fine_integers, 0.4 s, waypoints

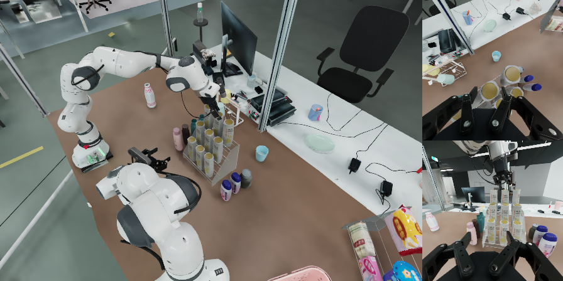R 238 41 289, 95 20 -22, 21 -98 0, 88. L 573 12 388, 35 -23 -91, -52 -85 1, 64. Camera -54 -692 1262, 42 51 -76, 78 -63 0
23847,4145,28928,-23457,-2507,-18708,8800,57262,1182,38784,28401,-8010,6221,6394

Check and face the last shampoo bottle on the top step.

23846,4147,28918,-23454,-2485,-18709,8759,56263,1207,41897,27334,-9832,6404,6936
